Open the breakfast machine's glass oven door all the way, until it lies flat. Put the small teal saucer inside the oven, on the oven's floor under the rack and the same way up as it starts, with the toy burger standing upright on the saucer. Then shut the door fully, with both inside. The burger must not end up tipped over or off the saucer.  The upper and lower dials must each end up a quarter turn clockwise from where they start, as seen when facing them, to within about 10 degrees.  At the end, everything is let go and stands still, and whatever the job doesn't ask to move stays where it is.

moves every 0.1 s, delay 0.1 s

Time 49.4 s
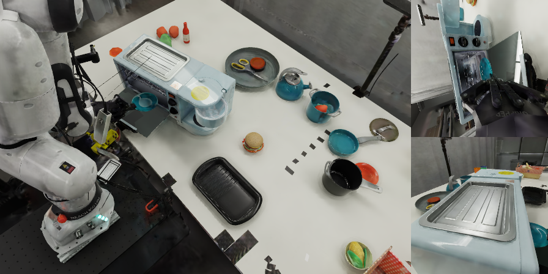C559 R430719420569546556463589472003e416573365

R495513527498481499497
R498511512497490500497
R500509502497496501497
R499507498497498501497
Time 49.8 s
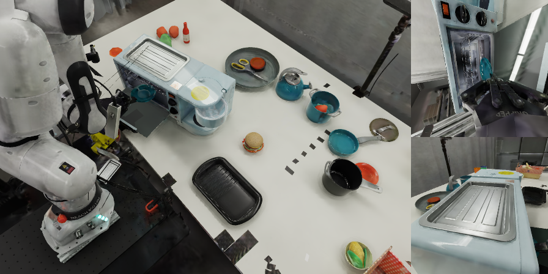C559 R428721429558545568471589466003e419576368

R500506497
R501505497
R502504497
R502503498
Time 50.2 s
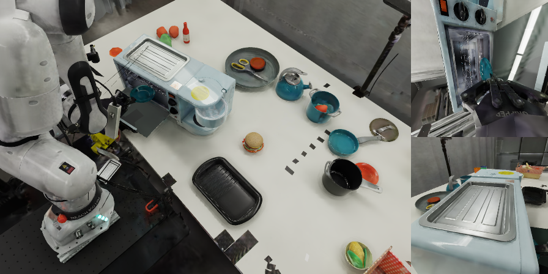C559 R428722429557546568471589464003e419576368

R502502499
hold
hold
hold
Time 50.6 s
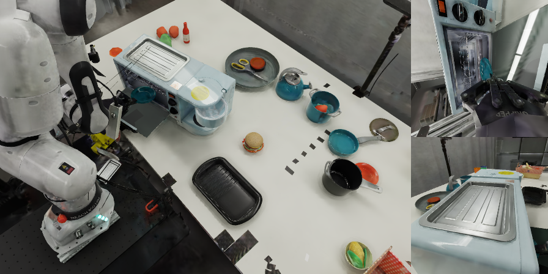C559 R428723428556547568471588463003e420576368

hold
R507502511500500501497
R515505521499500502497
R523507531498500502497
R527509535497501502497
R523511532496501502497
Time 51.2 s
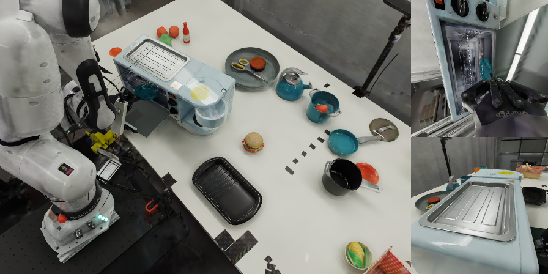C559 R433723434555548568470587462003e422576368

R517513527497501503497
R509516519497500503497
R503517512498500502497
R499514506
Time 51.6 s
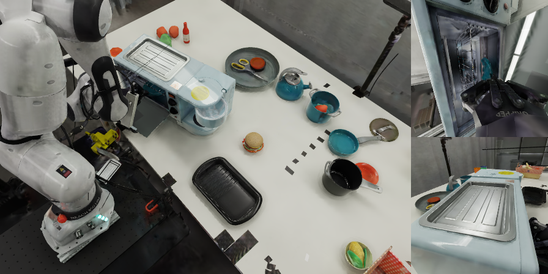C559 R439726441555552566468586460003e427579369

R496509503
R496505503
R496504501
R496504501
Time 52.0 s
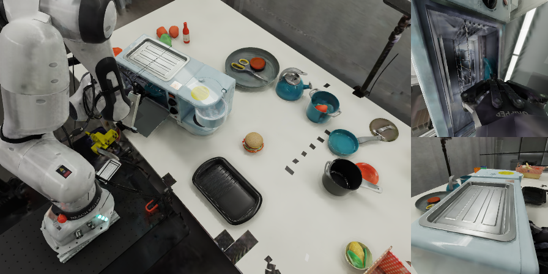C559 R440728442555552565467585459003e428580371

R496504501
R496504501
R496504501
R496504500
R496504500
R496503499
R496503499500500501514
R496503499500500501513
R496503499500500501513
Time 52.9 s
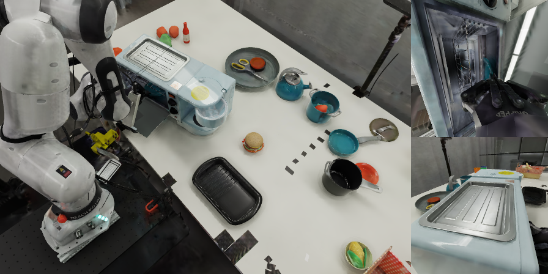C559 R439729442555553565467585459008e428581371

R498500501
R499497501
R499497500
R499497500
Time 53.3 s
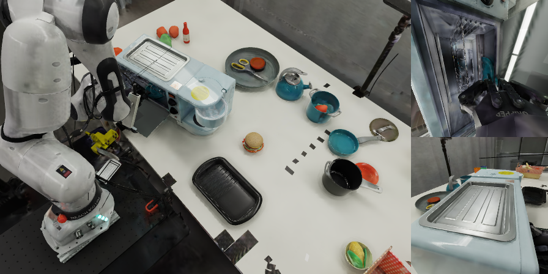C559 R439730443554553565466585459016e429581372

R499497500
R499497499
R500497499
R500497499
R495493493
R491488488
R485481478499501501500
R482475468497502501500
R488469460496509502500
R496463456496515502500
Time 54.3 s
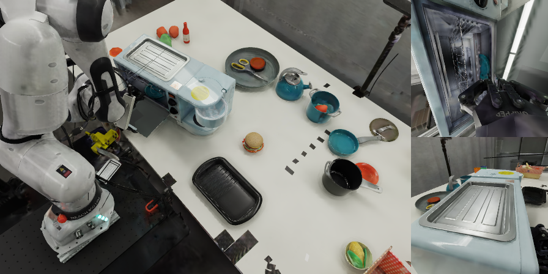C559 R433728438553556564464583457016e426578369

R512460454496525501500
R525460453496533500500
R535461451495538499500
R539462450493541500500
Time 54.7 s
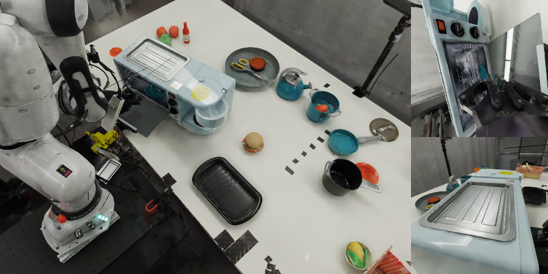C559 R435720425565561545450580465016e419570359

R543463448492544502500
R545463446491546504500
R548462446490548507500
R550462446490550510500
